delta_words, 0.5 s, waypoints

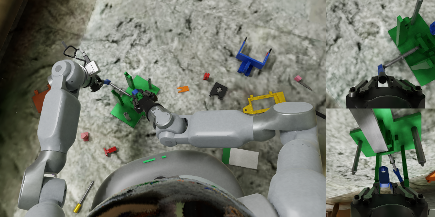R -108 1089 336, -45 65 61, -78 6 -63, 24. L -257 1144 397, 13 96 26, 49 17 -85, 19. Camera 1261, 0 97 24, 100 0 0

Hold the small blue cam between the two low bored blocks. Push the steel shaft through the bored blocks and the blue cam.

R left 8 down 38 near 10 tipaway 6 ccw 11 tipright 9 close 24 L right 0 tipaway 0 close 19
